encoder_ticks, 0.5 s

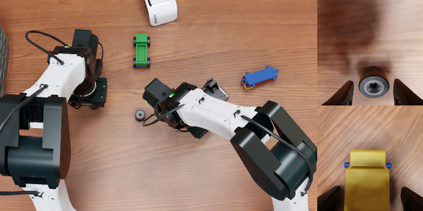R joints 42 119 72 -50 29 98, 310 -81 17, 29 -41 -87, -80 -61 2, 61. L joints -4 116 74 -50 -1 -4, 351 212 25, -1 0 -100, -5 -100 0, 37. Camera 24 60 916, 33 -3 -94, -4 -100 2
2526,3405,2872,1475,2383,3159,61,1999,3367,2891,1483,2036,2002,37

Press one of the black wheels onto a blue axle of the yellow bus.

2527,3405,2876,1470,2383,3158,0,1999,3367,2891,1483,2036,2002,28
